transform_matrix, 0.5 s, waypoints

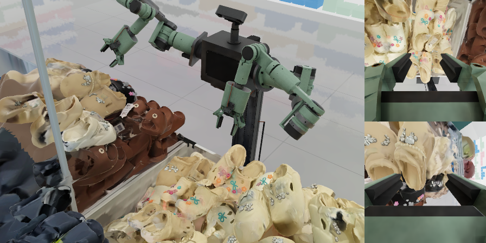R 422 -408 1400, 35 -60 -72, -9 -79 60, 75. L 388 289 1301, 19 -10 -98, 13 -98 13, 55. Camera 1489 1050 2248, -61 -55 -56, -67 74 0
right matrix: 0.933 -0.094 0.347 0.422 0.142 -0.791 -0.595 -0.408 0.330 0.605 -0.725 1.400; gripper: 0.075
left matrix: 0.973 0.132 0.188 0.388 0.153 -0.983 -0.102 0.289 0.171 0.129 -0.977 1.301; gripper: 0.055

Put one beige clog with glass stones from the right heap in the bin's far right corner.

right matrix: 0.925 -0.094 0.368 0.444 0.202 -0.700 -0.685 -0.387 0.322 0.708 -0.629 1.386
left matrix: 0.973 0.136 0.187 0.387 0.156 -0.983 -0.099 0.289 0.170 0.126 -0.977 1.299; gripper: 0.056
